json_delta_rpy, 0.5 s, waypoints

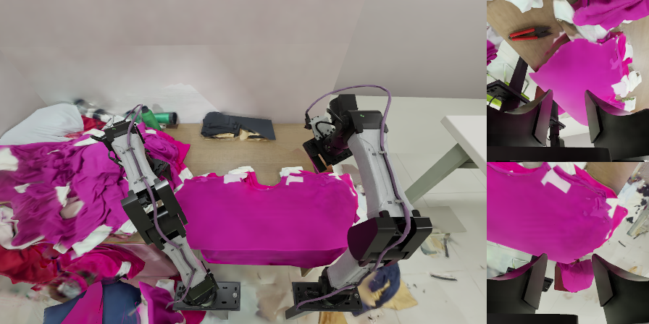R 335 -189 257, 39 7 -92, 46 -88 13, 65. L 307 352 185, 10 -1 -99, 92 -38 10, 46. Camera -108 70 822, 63 1 -78, 1 -100 -1

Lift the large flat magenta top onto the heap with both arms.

{"right": {"position": {"x": 71.3, "y": 38.4, "z": -80.4}, "rotation": {"roll": -12.3, "pitch": 9.1, "yaw": 34.8}, "grip": 0.56}, "left": {"position": {"x": 94.0, "y": -123.2, "z": -23.1}, "rotation": {"roll": -3.1, "pitch": -4.9, "yaw": 15.6}}}
